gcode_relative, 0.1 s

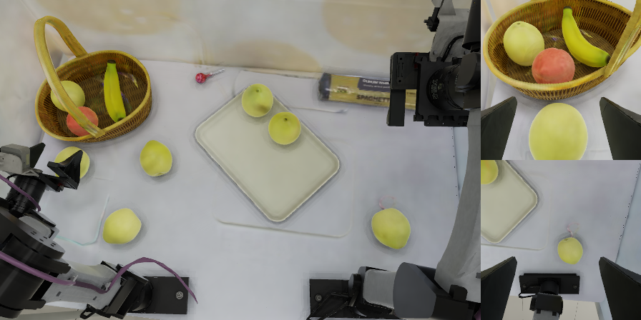R 272 -270 311, 43 1 -90, -1 -100 -1, 86. L 290 411 103, 97 -20 -10, -20 -98 3, 87. Camera -2 -22 885, 33 5 -94, 2 -100 -5

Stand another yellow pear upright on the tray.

T1 G91 G1 X0.0 Y0.0 Z0.0 A0.0 B0.0 C0.0 S86.9
T2 G91 G1 X-0.3 Y-0.9 Z-9.5 A0.2 B-0.2 C-0.1 S87.0
